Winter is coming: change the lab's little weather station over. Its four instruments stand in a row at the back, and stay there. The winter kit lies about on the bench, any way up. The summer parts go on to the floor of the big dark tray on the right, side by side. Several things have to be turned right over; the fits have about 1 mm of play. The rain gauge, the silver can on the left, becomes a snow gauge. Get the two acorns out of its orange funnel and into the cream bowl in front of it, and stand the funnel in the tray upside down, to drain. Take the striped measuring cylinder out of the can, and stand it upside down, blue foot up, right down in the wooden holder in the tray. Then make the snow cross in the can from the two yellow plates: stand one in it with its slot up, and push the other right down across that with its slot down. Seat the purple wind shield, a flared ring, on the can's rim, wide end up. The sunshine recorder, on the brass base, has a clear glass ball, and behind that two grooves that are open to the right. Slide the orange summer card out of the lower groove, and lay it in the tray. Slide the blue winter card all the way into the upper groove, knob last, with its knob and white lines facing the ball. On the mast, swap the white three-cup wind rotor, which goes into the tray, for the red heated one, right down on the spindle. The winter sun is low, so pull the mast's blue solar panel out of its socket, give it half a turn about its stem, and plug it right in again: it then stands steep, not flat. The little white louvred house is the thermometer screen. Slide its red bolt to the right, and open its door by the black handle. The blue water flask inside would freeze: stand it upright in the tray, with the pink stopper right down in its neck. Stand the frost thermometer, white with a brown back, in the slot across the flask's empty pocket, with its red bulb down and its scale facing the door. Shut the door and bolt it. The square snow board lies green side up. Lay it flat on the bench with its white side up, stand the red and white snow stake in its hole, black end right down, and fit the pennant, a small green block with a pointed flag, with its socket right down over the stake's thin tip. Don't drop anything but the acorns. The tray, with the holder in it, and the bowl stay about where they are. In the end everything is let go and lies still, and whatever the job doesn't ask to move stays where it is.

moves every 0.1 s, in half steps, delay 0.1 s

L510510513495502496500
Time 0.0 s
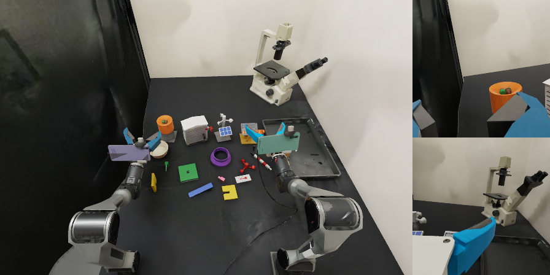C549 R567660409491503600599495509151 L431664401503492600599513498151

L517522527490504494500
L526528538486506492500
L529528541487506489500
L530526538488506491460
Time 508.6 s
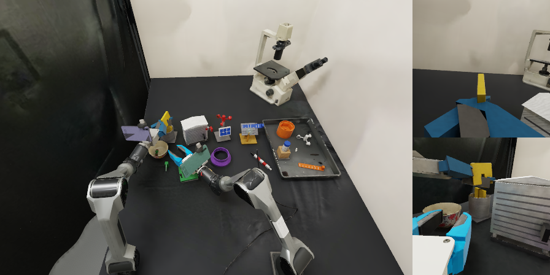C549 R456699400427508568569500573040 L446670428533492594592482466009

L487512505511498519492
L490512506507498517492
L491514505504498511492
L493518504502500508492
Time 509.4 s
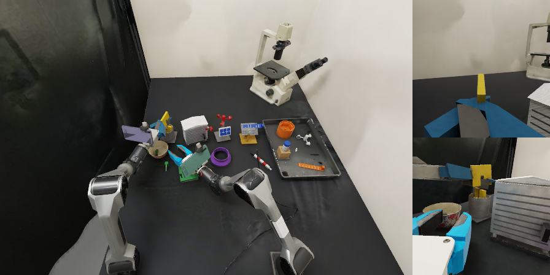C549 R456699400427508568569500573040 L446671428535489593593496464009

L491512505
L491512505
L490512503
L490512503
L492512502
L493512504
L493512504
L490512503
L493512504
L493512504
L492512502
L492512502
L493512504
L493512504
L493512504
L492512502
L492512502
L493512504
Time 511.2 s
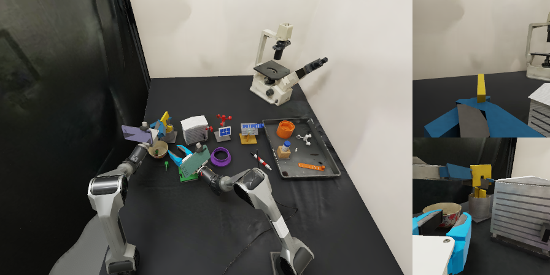C549 R456699400427508568569500573040 L445671429535489593593496464009

L492510502
L492510502
L492508502
L492508502
L492508502
L495506503
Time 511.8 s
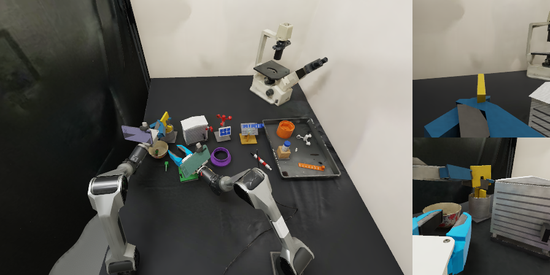C549 R456699400427508568569500573040 L445672429535489593593497464009

L497504502
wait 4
L500504500
L500506500
L500510500
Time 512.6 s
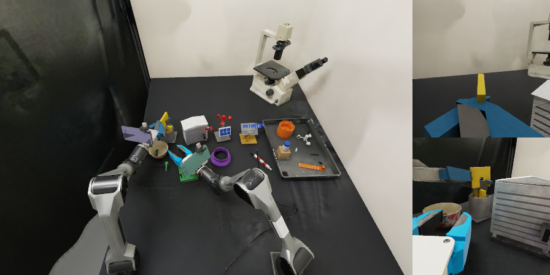C549 R456699400427508568569500573040 L445672429535490593593497464009

L498510501
L498510501
L497512499
L497512499
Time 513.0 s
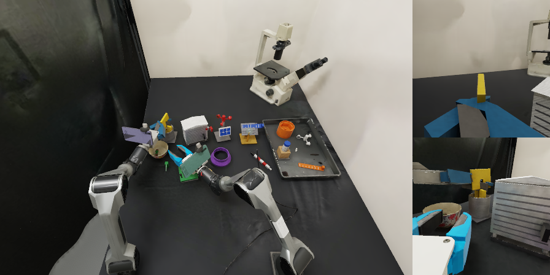C549 R456699400427508568569500573040 L445674429535490593593497464009

L497512499
L497514499
L497514499
L496516500
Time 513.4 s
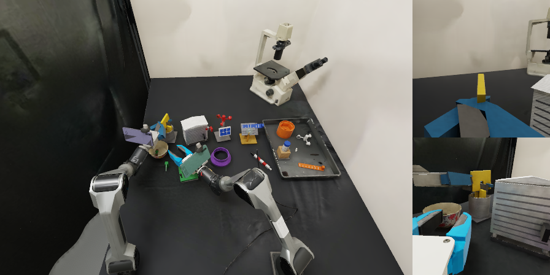C549 R456699400427508568569500573040 L445675429536489593593498464009

L497518499
L497518499
L496516497
L498516497
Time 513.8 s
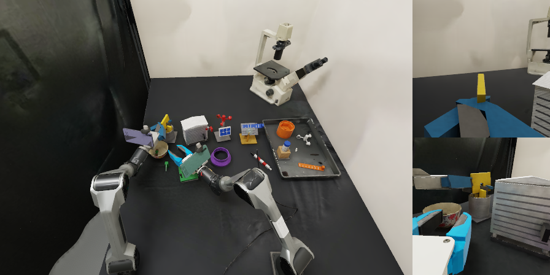C549 R456699400427508568569500573040 L445677429536489593593498464009

L498516497
L499516498
L499516498
L499514498
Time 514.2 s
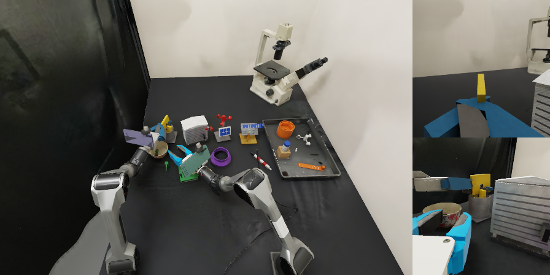C549 R456699400427508568569500573040 L445678429536489593593498464009

L499510498
L500510496
L499510494
L496510493
